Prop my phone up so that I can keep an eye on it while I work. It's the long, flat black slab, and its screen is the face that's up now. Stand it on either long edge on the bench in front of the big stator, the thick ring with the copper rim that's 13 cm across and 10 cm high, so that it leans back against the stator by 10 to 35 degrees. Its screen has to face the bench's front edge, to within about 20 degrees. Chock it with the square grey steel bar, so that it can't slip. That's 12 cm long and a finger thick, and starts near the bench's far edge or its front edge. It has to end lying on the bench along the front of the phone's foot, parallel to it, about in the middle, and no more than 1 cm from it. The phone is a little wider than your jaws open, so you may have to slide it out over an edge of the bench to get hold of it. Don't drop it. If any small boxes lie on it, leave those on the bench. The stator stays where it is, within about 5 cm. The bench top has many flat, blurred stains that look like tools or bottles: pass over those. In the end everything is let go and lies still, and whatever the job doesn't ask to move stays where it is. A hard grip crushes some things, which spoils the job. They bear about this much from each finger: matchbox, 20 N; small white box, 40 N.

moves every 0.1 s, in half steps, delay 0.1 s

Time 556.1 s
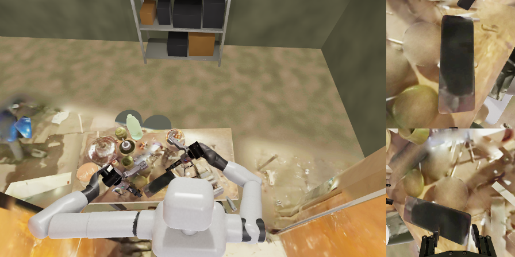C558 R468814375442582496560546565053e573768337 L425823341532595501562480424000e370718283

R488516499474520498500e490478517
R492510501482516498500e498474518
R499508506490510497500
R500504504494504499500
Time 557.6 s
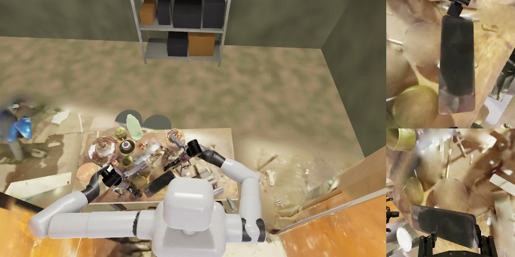C558 R466818375442581488570557544059e570765340 L425824341532595501562480424000e370719284

R502530498e502496502 L500532498
R500528498e503490506 L500528498
R506526504 L500526498
R506522504 L500520498
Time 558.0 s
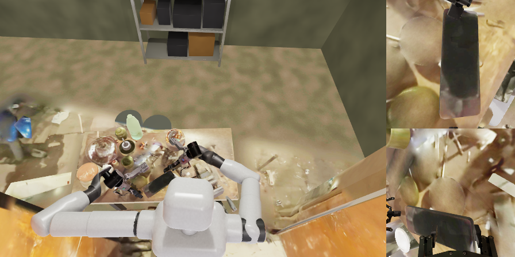C558 R466823374442580488569557544059e570765340 L425829341532595501562480424000e369722285

R502520502 L500520498
R500522500e501490506 L498520498
R500524498e501486508 L500522498
R506520503 L500516498
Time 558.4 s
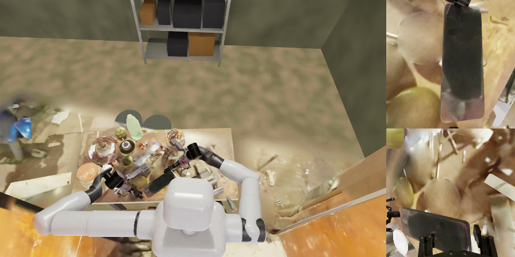C558 R465827374441580488569558544059e570765340 L425832341533595501561480424000e369724287

R510518503 L498518498e500508504
R510516503 L498518496
R512514501 L498520496e499510506
R500500500500500500500 L500500500500500500500
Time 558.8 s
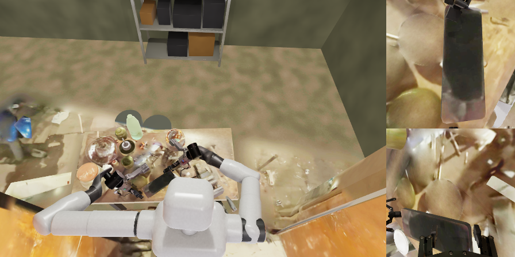C558 R464827375440579488568558544059e570763341 L425832342533594502561480423000e369724287

L500500500
hold
hold
hold
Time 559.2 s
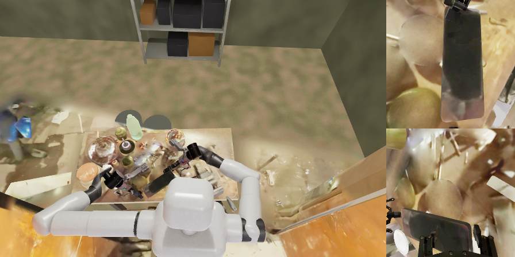C558 R464827375440579488568558544059e570763341 L425832342533594502561480423000e369723286

hold
hold
L500502500
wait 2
L500504500
L500506500
L500506500
L500504500
L498504498
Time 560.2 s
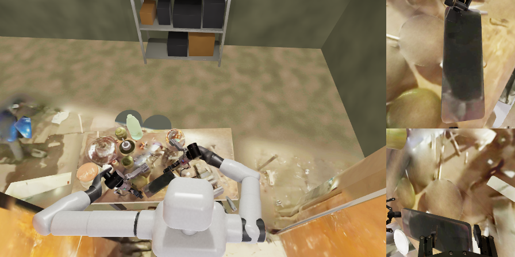C558 R464827375440579488568558544059e570763341 L425832342533594502561480424000e369724286

L498504498
L498506498
L498504500
L500504500
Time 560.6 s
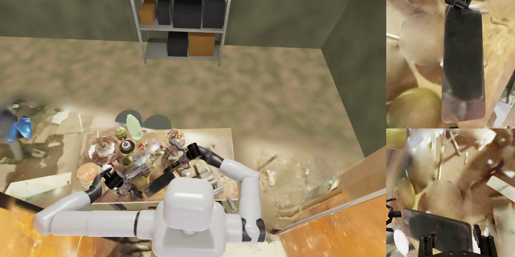C558 R464827375440579488568558544059e570763341 L425832342533594502561480424000e369724287

hold
L500500500
hold
L500498500
L500496500
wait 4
R500498500
R500494498 L502496500
R498494496500500498500 L506496503
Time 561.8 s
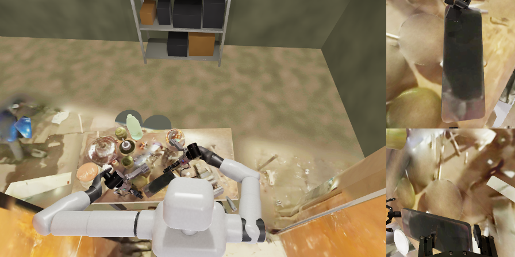C558 R464827375441579488568558544059e570763341 L425832342533595502561480424000e369724286

R496494496500502498500 L508498503
R493496493e501482510 L510500503
R493496491500500498500e499480510 L510502503498498500500
R498496496 L506502503
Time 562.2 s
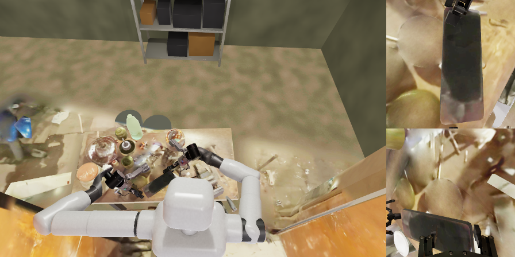C558 R464827374441580488570557543059e570762341 L426832342533595501561480424000e369724287

R496496500 L502500504
R494494497
R496494498
R496496500
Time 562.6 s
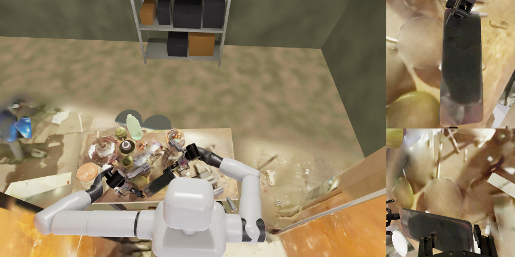C558 R464827374443581488571556543059e570761342 L427832342533595501562479424000e369725287

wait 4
R498500498 L502502500
L502504500
R498500498 L504504502
R496500496 L504502502
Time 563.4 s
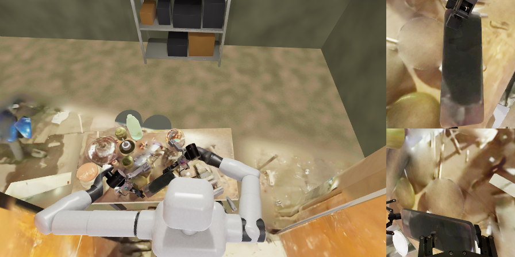C558 R464826374442581489570556543059e570761342 L427832343533595501562479424000e369726287

R491500489 L508498503
R485498483 L511496507
R484496481 L513496507
R480496476 L517494510
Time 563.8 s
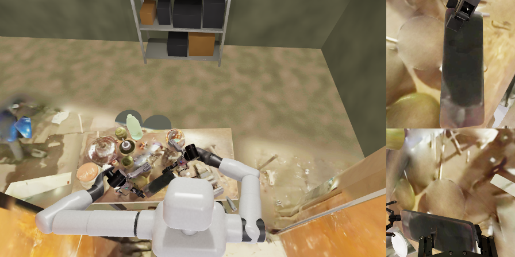C558 R463826374443582490572555543061e569761342 L427832343531595500563479425000e369726288

R482492476 L517490510506502499500
R484488479498496504500 L517486511510502501500
R488478481497498506500 L519476514516504505500
R489470483496498506500 L519470518521506508500
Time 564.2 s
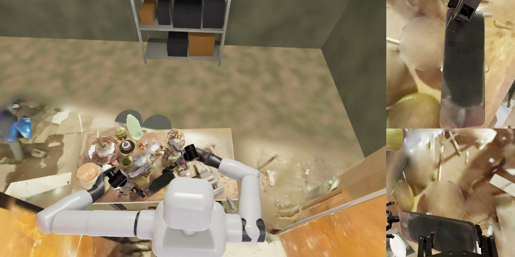C558 R463826374444583492573553543062e570761342 L427832343528596503563484424000e369726288

R497464494496502506500 L524466530525512510500
R502462502497506506500 L529466541525514510500
R513464511497512506500 L535468555525518508500
R517468515497516506500 L539470564526522506500
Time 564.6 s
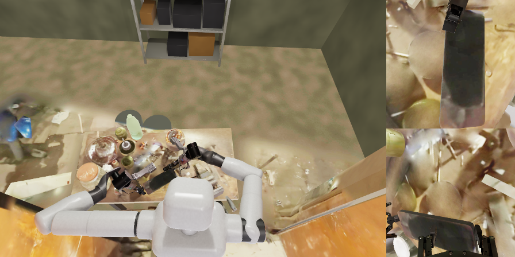C558 R466821376443582494575554539062e573759342 L428827349518597515559502419000e369726288

R521470518498516504500e523514484 L540470568526524506500
R519468518498516504500e520520482 L540470568524524506500
R517470517497518506500 L543472566524522504500
R519470518497516508500 L542472568524522504500
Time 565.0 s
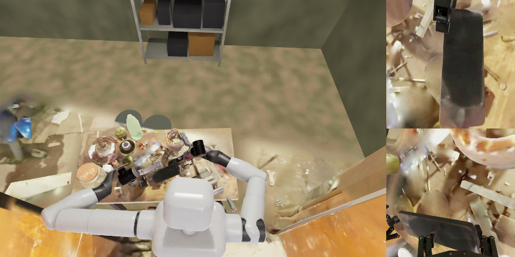C558 R474817384444583503580553528062e578760340 L432823361514595528545519413000e370732292

R517470515497516506500 L543474566524522504500
R516470519497516506500e511518485 L545472566526522502500
R513470517497514506500e506526482 L545476560526524502500
R513476517497516506500 L547478558526524502500
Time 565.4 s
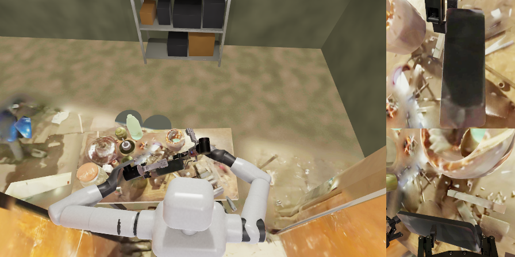C558 R480813390444582510583554518062e582761338 L436819373512591540534534412000e371738296

R511478515499516506500 L548482554528522500500
R511478515499514506500 L548484554528522500500
R507480513503510506500e502526482 L546488546528520500500
R505482512509508507500e502534476 L547488542528518498500
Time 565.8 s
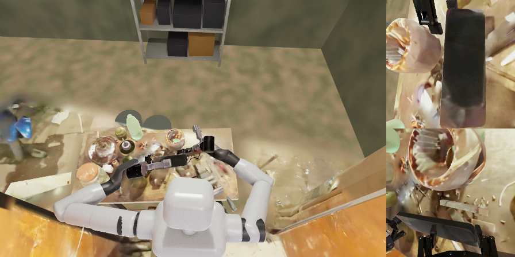C558 R487810397446582519584554506062e585763335 L441815387515581557519555418000e372743300

R497486506517504510500 L541494532528516498500
R496488504523502510500 L542498526528512498500
R496490502525500508500 L542500522528510498500e510536501
R496492500527500508500 L542502520528512498500
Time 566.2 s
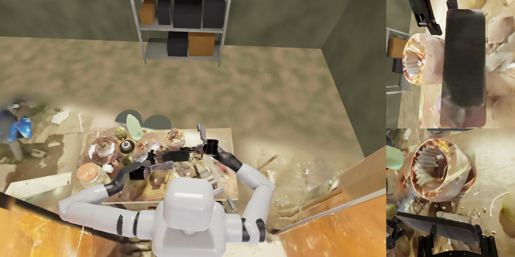C558 R491808401446578532584554508062e587767331 L444814395517569571513570429000e373746302

R494492499525500508500 L541502518528510498500
R493494493521498508500 L539504511522510498500
R489494493516496505500e508518477 L536504505516508495500
R487494491514496505500e502518480 L534502505514508495500
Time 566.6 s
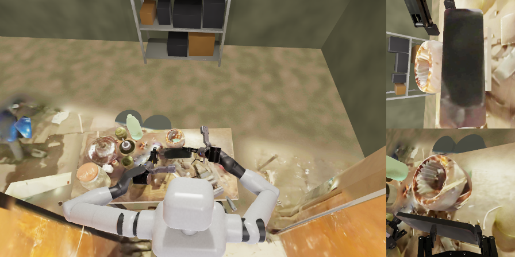C558 R494808405447569549583553517062e592770324 L448814401518553583508583446000e375752302

R483494492511496507500 L532500505512508497500
R483494490509496507500 L530500503510508497500
R485492491512496505500 L532498503512508495500
R483492489508496505500 L530498497506506497500
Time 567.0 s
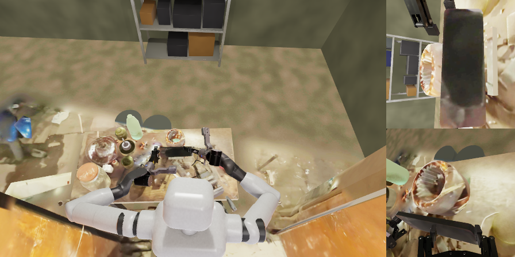C558 R495808406447564555583551521062e594772321 L449814404519544587507588454000e377755302

R481494486505496506500 L528500496504506496500
R481492490507496507500 L530496501508508497500
R481494488504496504500 L528498496506508495500
R479494486500494504500 L527500492503506494500
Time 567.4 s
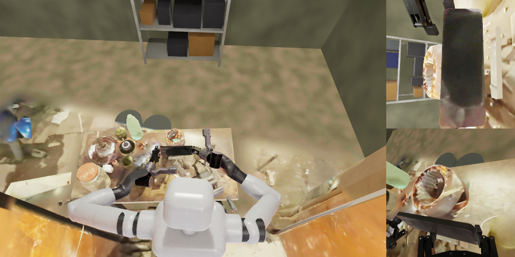C558 R496808407447561559583551522062e595773320 L450814405520540589506591458000e377757303

R477492486500494504500 L525498492500506496500
R477492486500494504500 L525496492500506496500
R477492486499494506500 L525496492500506496500
R477492486499494506500 L525496492500506496500
R477490486500494504500 L525496492500506496500
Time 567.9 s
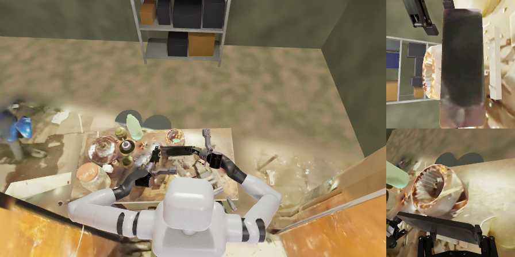C558 R496808407447561559583551523062e595773320 L450814405520540590506591458000e377757303

R477492486500494504500 L525494492500506496500
R477492486500494504500 L525494492500506496500
R477492486501496506500 L525496492502506496500
R477494486505496506500 L525496494504506496500
R477498484509496507500 L525500494508506497500
R480502480509496507500 L527502492512508497500
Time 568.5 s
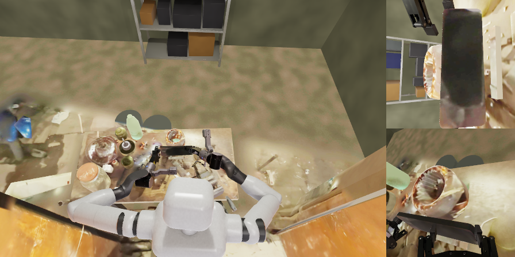C558 R496808407447559561583550524062e595773319 L449814406520538590506592461000e378758303

R480510480508496505500 L527512490510508499500
R478514480506494504500 L525518490506508499500
R477516482501494506500 L525518490502506496500
R479514482499494506500 L527516488501506494500
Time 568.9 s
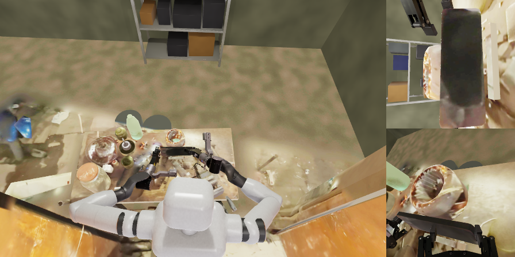C558 R496810406447555565583549526062e596774317 L449816406520532592503594466000e379760302

R479506484500494504500 L527508488501506494500
R479502484500494504500 L527506488498506496500
R479502484500496504500 L527506488500506496500
R479502486498496504500 L527506490498506496500
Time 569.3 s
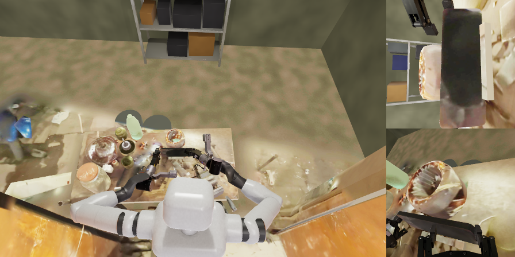C558 R496813405447555565583550526062e596775316 L449819405520532592504594466000e379761302

R477500490496494504500 L527504492494506496500
R477500492490494503500 L527502494488506495500
R479500492486494505500 L527500494486506495500
R479498492488496503500 L527496494490506495500
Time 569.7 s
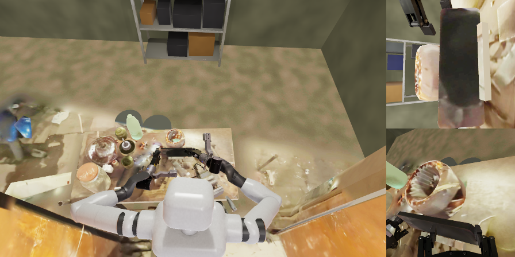C558 R496814406447557563583551524062e595775317 L450820406520537591504592462000e379761303

R477498490492496503500 L527496494492506495500
R477498488496494504500 L525496492497506494500
R477498486498494504500 L525494492499506494500
R477498486498494504500 L525494492500506496500
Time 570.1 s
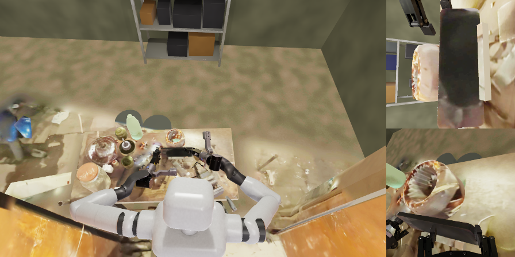C558 R496814407447560560583552522062e594774318 L450820406521540589504591458000e379760304

R477498486498494504500 L525494492500504496500
R477498486498496504500 L525494492500504496500
R477498486498496504500 L527496492500506496500
R479498486498496504500 L527496492500506496500
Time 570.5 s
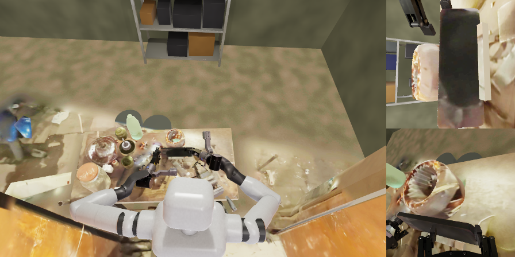C558 R496814407447560560583552522062e594774318 L450820406520541589504591458000e379760304

R479498484498494504500 L527494494500506496500
R479496484498494504500 L527494494501506494500
R481496486498494504500 L523496494501506494500
R485498489500496504500 L519496494500506496500
